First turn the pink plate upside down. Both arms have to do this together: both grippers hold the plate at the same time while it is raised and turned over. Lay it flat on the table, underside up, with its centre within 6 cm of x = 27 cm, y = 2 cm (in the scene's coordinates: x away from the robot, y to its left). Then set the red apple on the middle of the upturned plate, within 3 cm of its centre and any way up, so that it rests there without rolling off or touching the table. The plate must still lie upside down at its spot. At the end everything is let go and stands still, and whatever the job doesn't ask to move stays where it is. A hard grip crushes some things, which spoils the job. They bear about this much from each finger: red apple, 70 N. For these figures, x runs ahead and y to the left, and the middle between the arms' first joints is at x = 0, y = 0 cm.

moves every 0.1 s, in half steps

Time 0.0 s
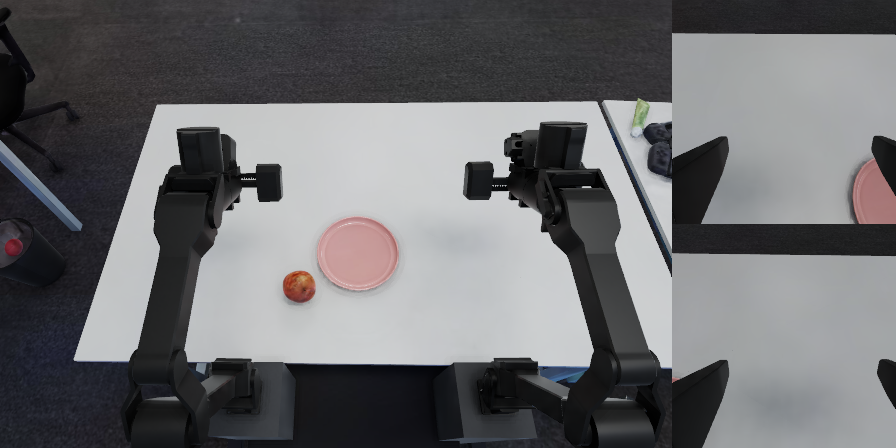C562 R573653358501566575600498500087 L450653359501565576600500499087

L502504503497502499500
L508514509491504501500
L516526519482510501500
L523540528475514501500
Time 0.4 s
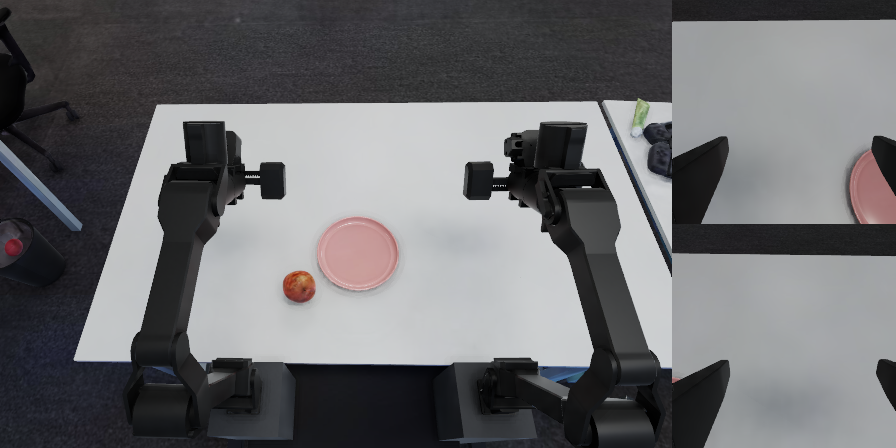C562 R573653358501566575600498500086 L452657361504571570600499495087

L532554535468520500500
L537568536461522497500
L542580536457524498500
L545588534453526495500
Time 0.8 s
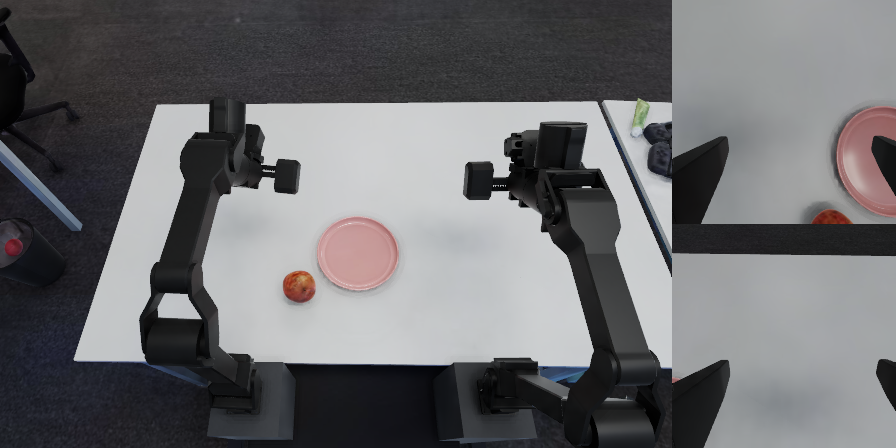C562 R573653358501566575600498500086 L458669367514585550598494483087

L548594527452526493500
L549598520453526491500
L548600514453524491500
L546598508454524490500
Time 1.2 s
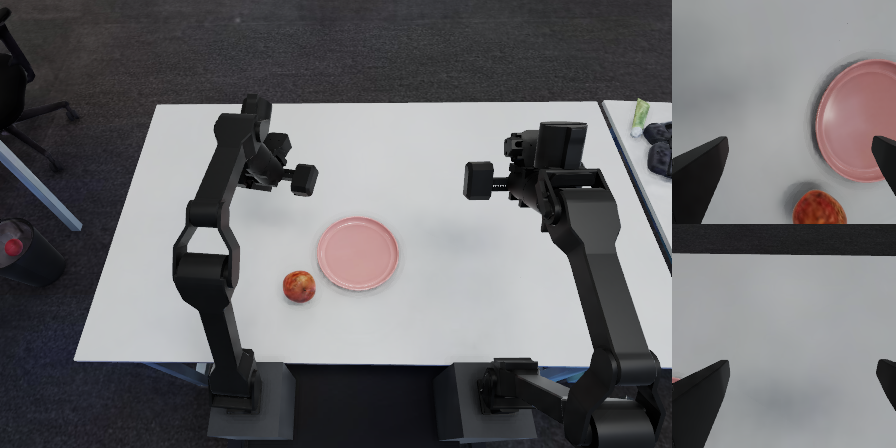C562 R573653358501566575600498500086 L469691372527596511592478469087

L542592501457520490500
L540584493461518488500
L534572491466514490500
L527560491472510491500
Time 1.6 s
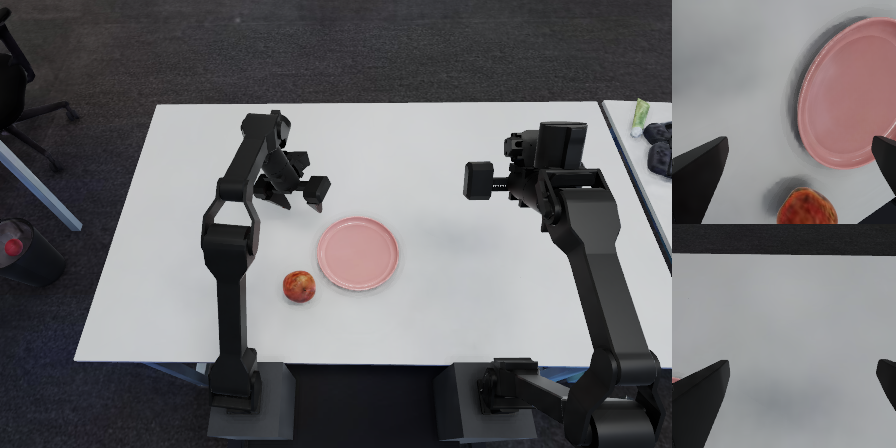C562 R573653358501566575600498500086 L476707370534593483587462467087

L518544492478508494500
L510526494486504496500
L505508497
hold
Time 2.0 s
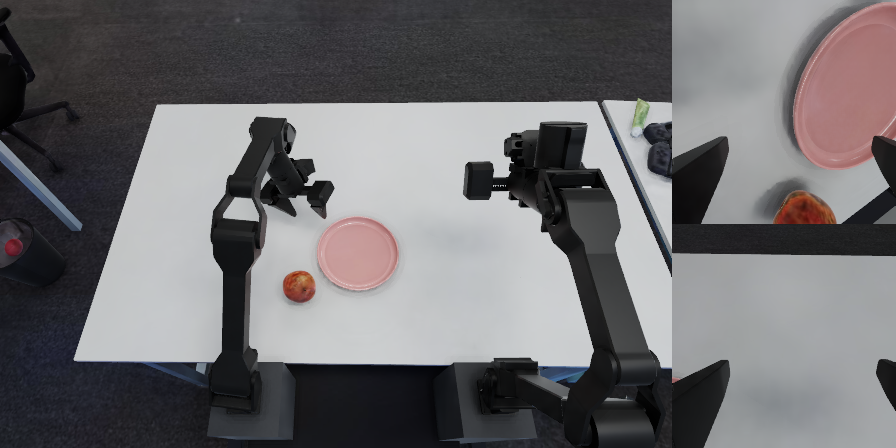C562 R573653358501566575600498500086 L478712370535590475585458468087

hold
hold
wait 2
R500500500500500500460 L501508495498500501500
R500500500500500500460 L505516488494498501500
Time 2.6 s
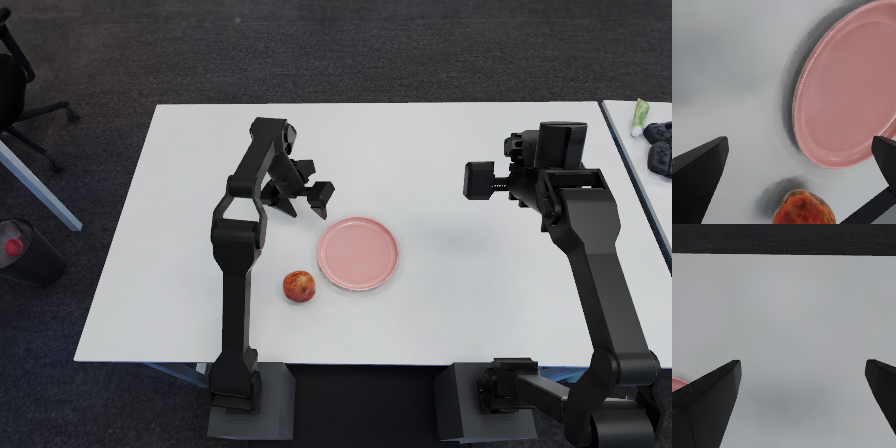C562 R573653358501566575600498500061 L478713369535590474585458469087

R500500500500500500460 L507520484488496503490
R500500500500500500477 L507522484485496502490
L505522485485498502488
L506522483488498503492
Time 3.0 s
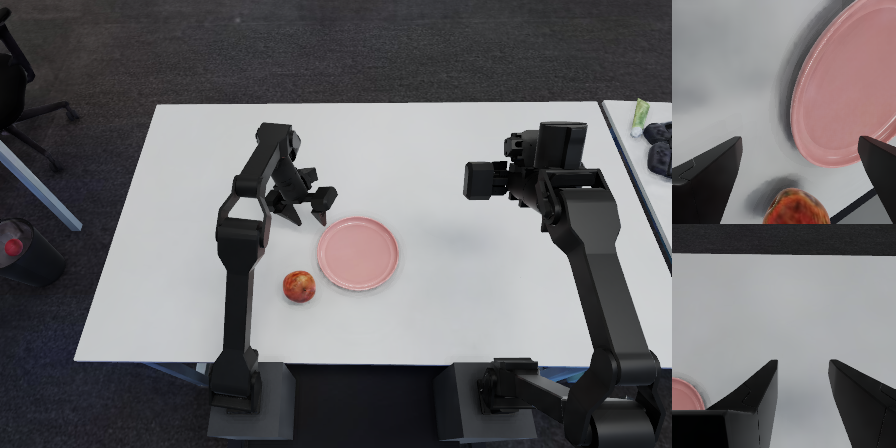C562 R573653358501566575600498500028 L479717366534588466586456474066

L506524483488498503486
L507524484488498503494
L507522484488498503485
L507522484488498503494
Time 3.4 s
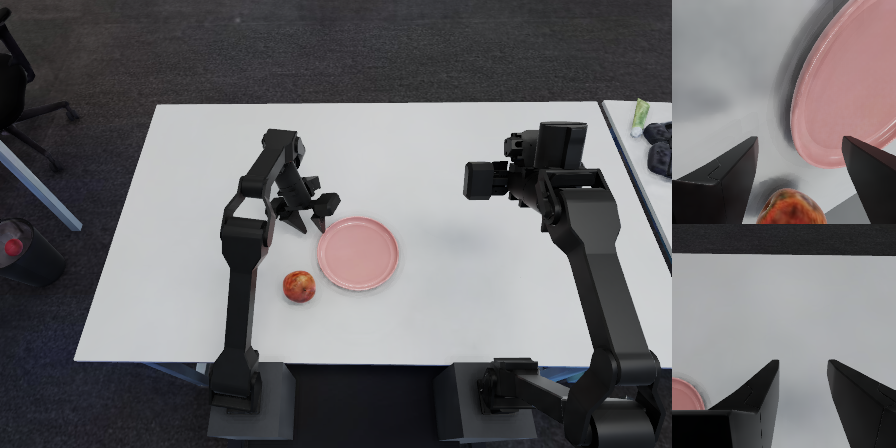C562 R573653358501566575600498500027 L481721363533586460587456479045

L509524483488498503484
L507522484490498503494
L508522486490498503484
L508524486490500503494
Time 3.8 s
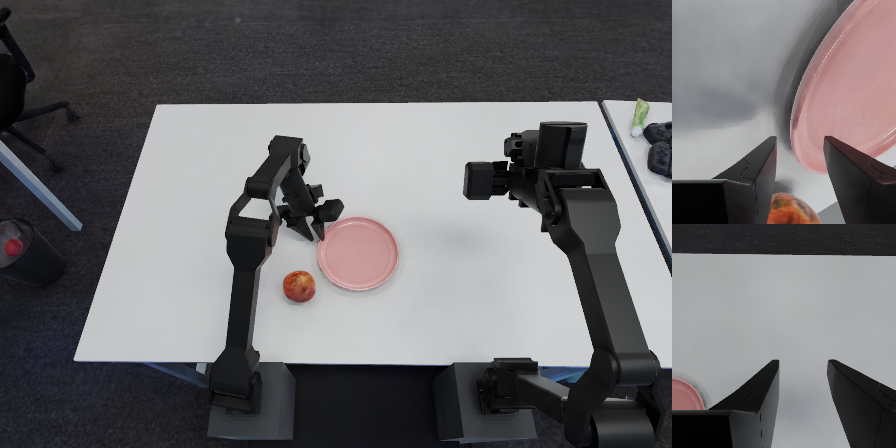C562 R573653358501566575600498500027 L482725360532584455588457482028

L508524486490500503490
L508522486492500502500
L507520489497500502494
L507516491
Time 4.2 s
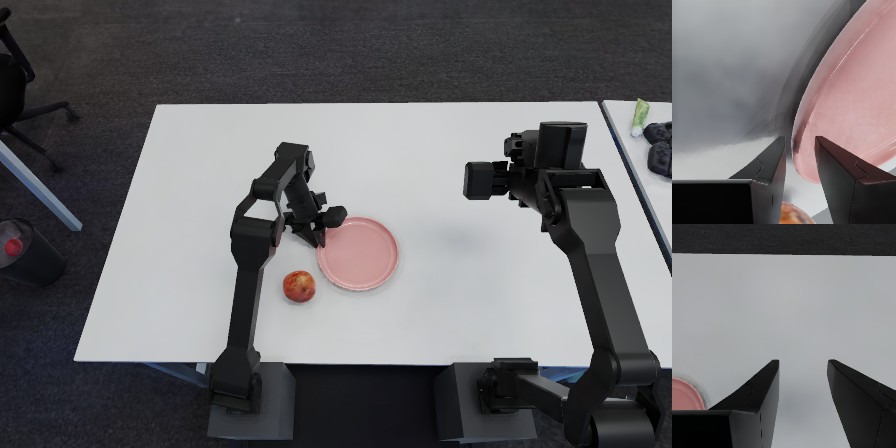C562 R573653358501566575600498500027 L484730357530582451589457484017

L503512494500500500483
L500508496500500500484
L499504498500500500492
L499500498500500500492
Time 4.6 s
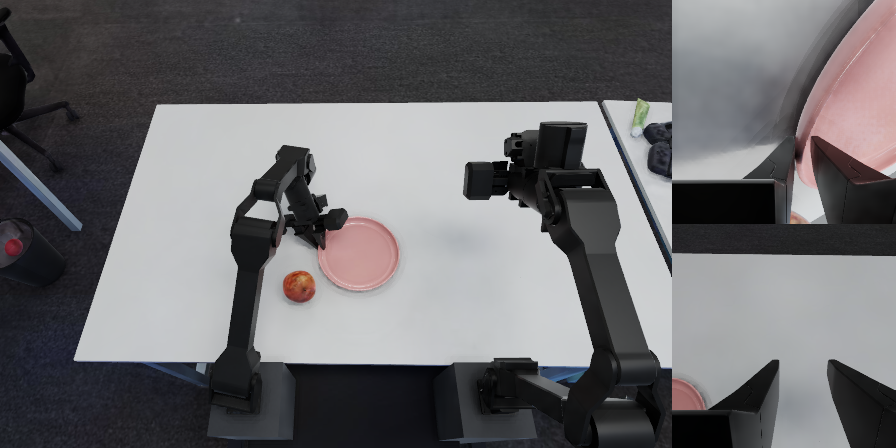C562 R573653358501566575600498500027 L484730357531582452589457484008

L505498492499504498492
L510498485499508498492
L513500479499512498493
L514500476498514497493
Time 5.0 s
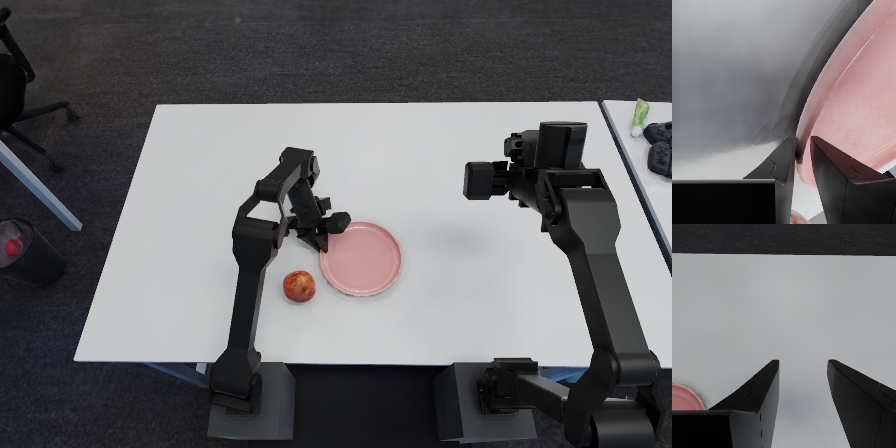C562 R573653358501566575600498500027 L486730354529581449587456480008

L514500476498512497493
L512500477499512498493
L508500486501508497493
L508500486499508498493
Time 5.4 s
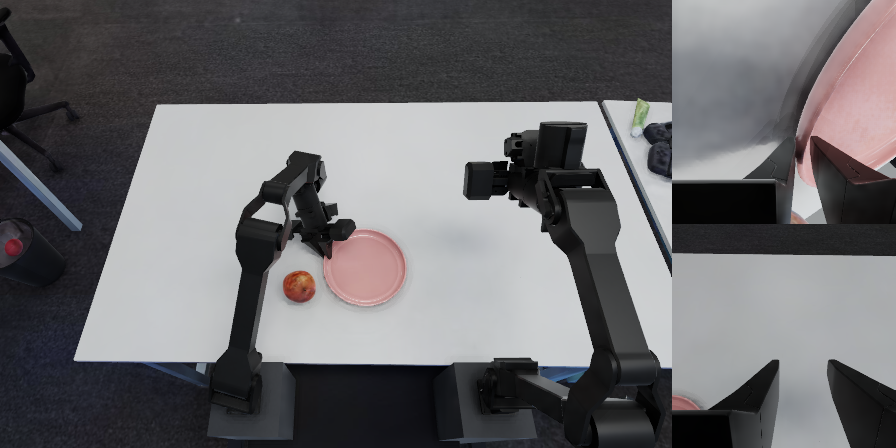C562 R573653358501566575600498500027 L488730350527580447585454474008

L507502484499508498493
L510500485499508498493
L508502486499508498493
L507500489499508498493
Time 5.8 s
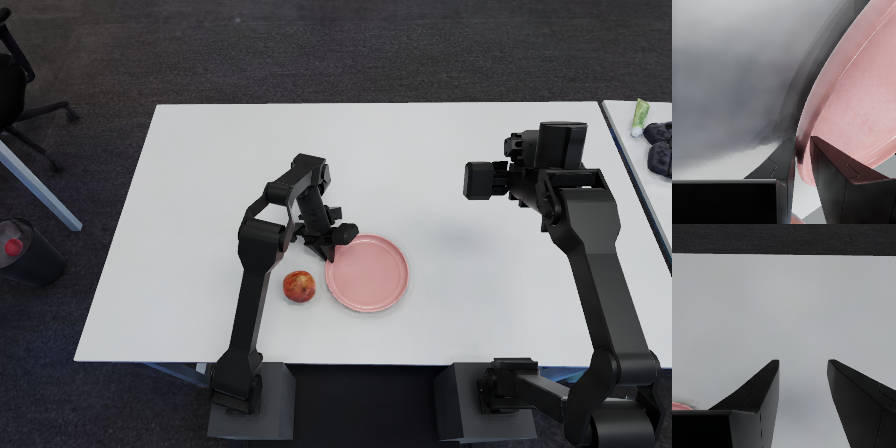C562 R573653358501566575600498500027 L490730347526579445583452470008

L508500486499506498493
L507500489499506498493
L506500490
L507502491500506500493
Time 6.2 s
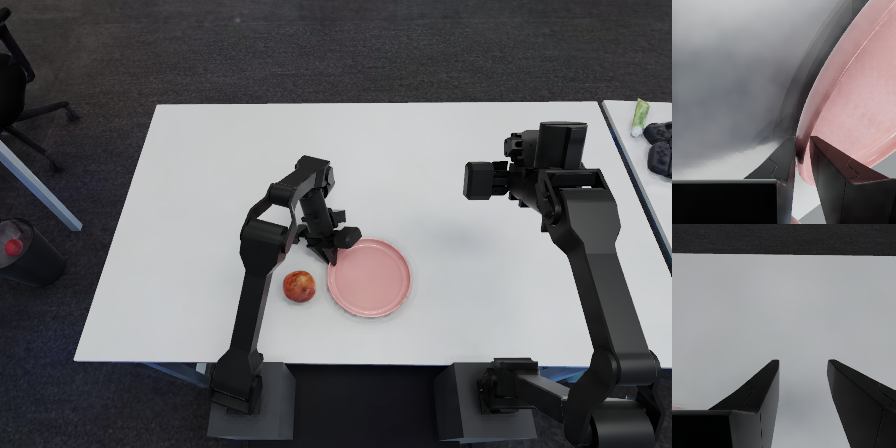C562 R573653358501566575600498500027 L491730345525579444581451467007

L506502490
L505500492500504500493
L503500494499504498493
L503500494
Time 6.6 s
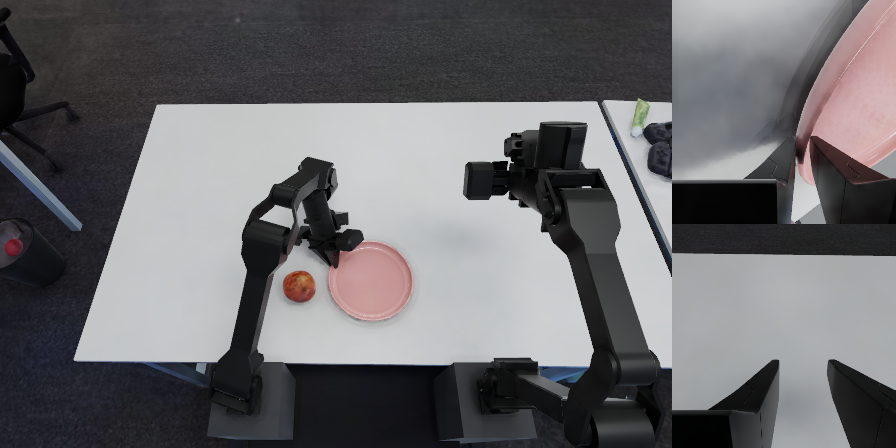C562 R573653358501566575600498500027 L492730344523579443580451465007

L505502492500504500493
L504502491500504500493
L505500492501506497493
L505502492
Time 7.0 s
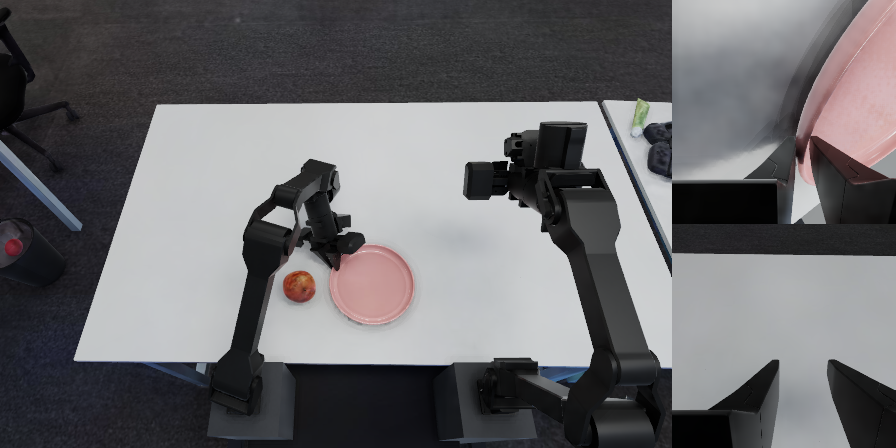C562 R573653358501566575600498500027 L493730342523578442578450463007

L505500492500504500493
L505500492498504501493
L504500495
hold
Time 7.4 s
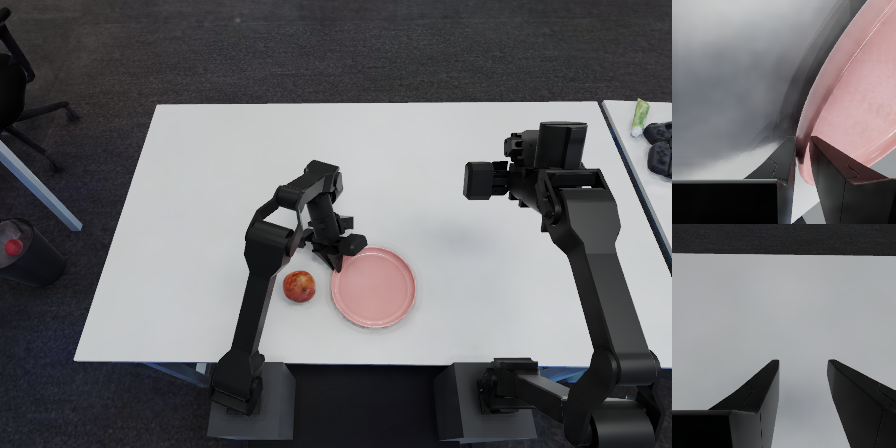C562 R573653358501566575600498500027 L494730341522578441577450461007

hold
hold
R497506502497498499500
R491522508490494499500
R480542517478486499500
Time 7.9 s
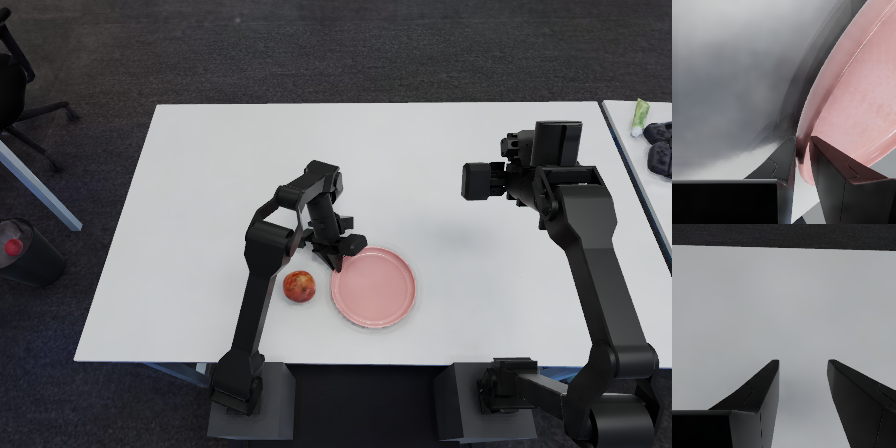C562 R572655359501568573600497501027 L494730341522578441577450461007

R468564521468478498500
R457582521460472498500
R452598517452468498500
R446610511446464499500
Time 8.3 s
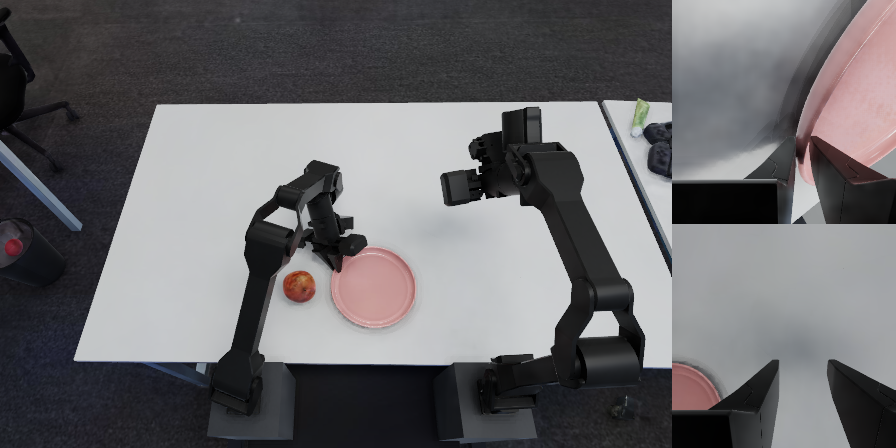C562 R563674362488588547597501523027 L494730341522578441577450461007

R441616502444462503500
R439616492443460506500
R439616483442460508500
R440612473442464511500
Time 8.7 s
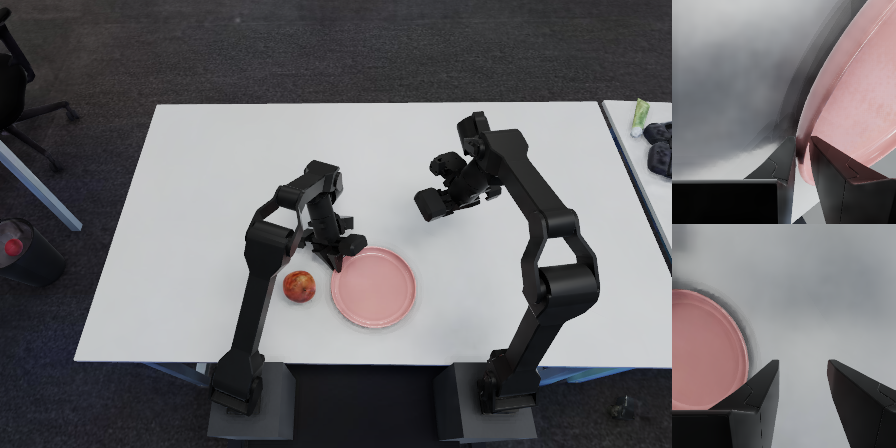C562 R551697360477597503587519545027 L494730341522578441577449461007

R445604465444468512500
R450594462447470513500
R459582462452474512500
R463568464460480512500
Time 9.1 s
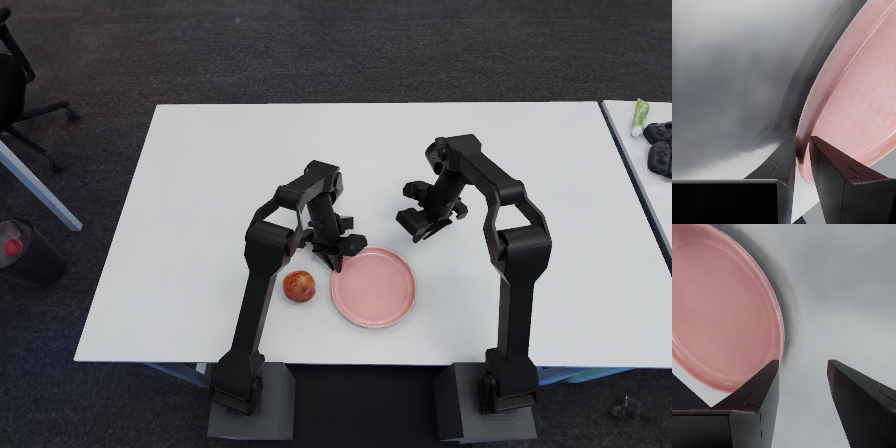C562 R541715352472589465575544549027 L494730341522578441577449461007

R471552466467486510500
R479538475475490508500
R487522487484494505500
R495508496
